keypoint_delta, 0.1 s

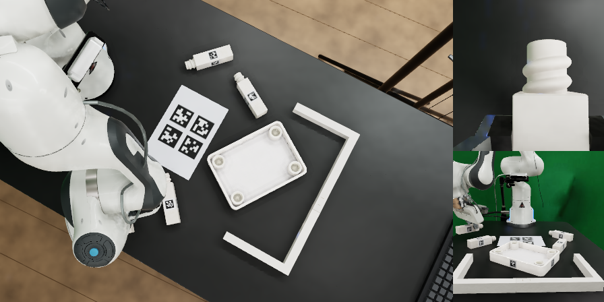R -246 996 59, -9 93 36, 97 1 23, 31. Camera 1058, 1 98 18, 100 -1 0

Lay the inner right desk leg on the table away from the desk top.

R500528497504500503496500501
